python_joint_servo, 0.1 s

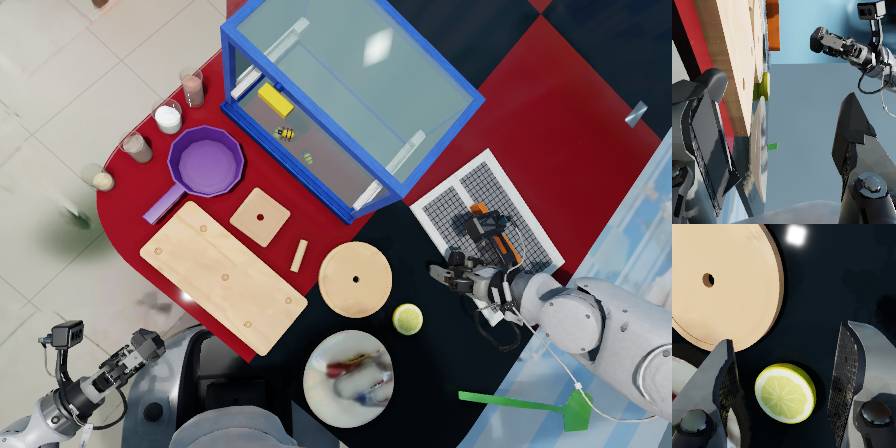R joints -105 40 58 -117 29 -20 5, 294 -361 133, 29 42 -86, 24 -90 -36, 44. L joints 125 -84 -98 -89 -17 -45 -66, 174 145 58, 62 -79 1, -1 0 100, 46. Camera 297 3 846, 10 -22 -97, -2 -97 22
right.servo_j([-1.835, 0.698, 1.013, -2.049, 0.513, -0.357, 0.082])
right.gripper.move(0.044)
left.servo_j([2.175, -1.465, -1.719, -1.549, -0.293, -0.778, -1.153])
left.gripper.move(0.046)

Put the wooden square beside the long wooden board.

right.servo_j([-1.922, 0.752, 1.205, -2.220, 0.718, -0.111, 0.166])
